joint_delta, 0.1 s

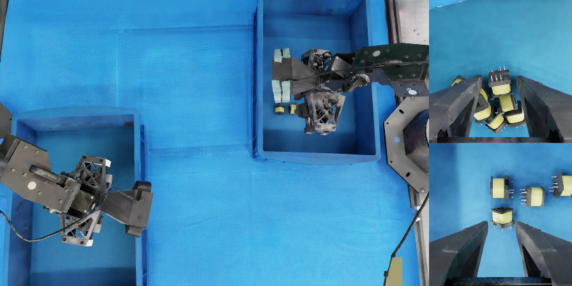R joints -18 -6 52 10 30 -25, 76 -188 56, 1 27 -96, 100 -1 0, 23. L joints -24 5 42 -1 42 -14, -119 203 29, 0 0 -100, -99 17 0, 30. Camera -163 9 802, 21 -4 -98, 0 -100 4

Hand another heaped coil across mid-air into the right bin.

R499498499501499499499 L500498501500500500499
